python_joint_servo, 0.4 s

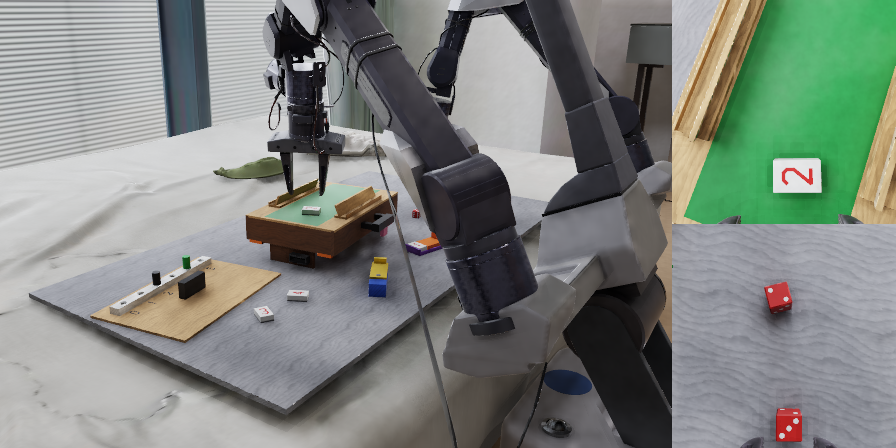R joints 23 109 -56 5 -12 5, 327 -210 66, 13 3 -99, 24 -97 1, 24. L joints -34 116 -100 45 10 33, 372 107 149, 6 -12 -99, -89 -45 0, 46. Camera -256 941 436, 54 -78 -32, -82 -57 0
right.servo_j([0.407, 1.907, -0.982, 0.095, -0.204, 0.087])
right.gripper.move(0.024)
left.servo_j([-0.600, 2.031, -1.752, 0.791, 0.180, 0.583])
left.gripper.move(0.046)

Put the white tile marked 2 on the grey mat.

left.servo_j([-0.601, 2.127, -1.757, 0.704, 0.179, 0.583])
